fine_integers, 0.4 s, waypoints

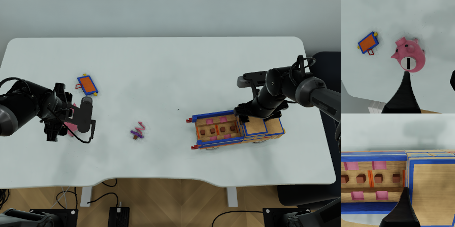R 297 -243 137, -1 1 -100, 15 -99 -1, 63. L 280 286 188, 25 6 -97, -97 8 -24, 59. Camera -3 6 854, 40 -1 -92, 0 -100 1
29722,-24317,13738,-31246,-2310,99,6314,27979,28573,18820,-19870,21273,-1788,5858

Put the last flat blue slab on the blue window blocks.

29318,-24322,13486,-31237,-2313,292,7736,27982,28576,18819,-19859,21280,-1764,5852
